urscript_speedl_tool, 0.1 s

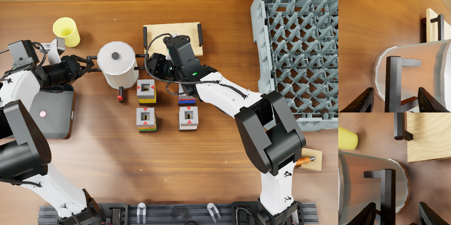R -61 808 412, -62 63 46, 72 69 3, 43. L -264 802 406, 60 61 52, 69 -72 5, 43. Camera 898, -1 95 30, 100 1 0

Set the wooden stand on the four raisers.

speedl(in_tool([0.017, -0.015, -0.101, 0.04, 0.06, 0.02]), a=5) # right
rq_move(136) # right
speedl(in_tool([-0.007, 0.001, -0.090, 0.01, -0.04, -0.01]), a=5) # left
rq_move(135) # left
